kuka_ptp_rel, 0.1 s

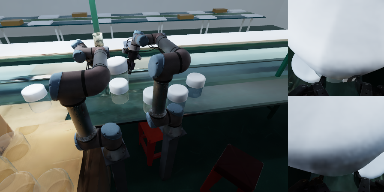R joints 84 -94 94 -79 -68 87, 434 -44 329, -15 38 -91, 98 -5 -18, 61. L joints 78 -96 100 -93 -123 -101, 433 129 337, -12 -51 -85, -99 4 11, 60. Camera -662 319 969, 72 -33 -61, -41 -91 0

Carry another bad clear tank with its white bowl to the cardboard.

R: PTP_REL {A1 0.48, A2 0.12, A3 -0.05, A4 -0.27, A5 0.09, A6 0.51}
R: GRIP(59.6)
L: PTP_REL {A1 0.49, A2 0.07, A3 -0.12, A4 0.36, A5 0.01, A6 0.58}
L: GRIP(60.3)
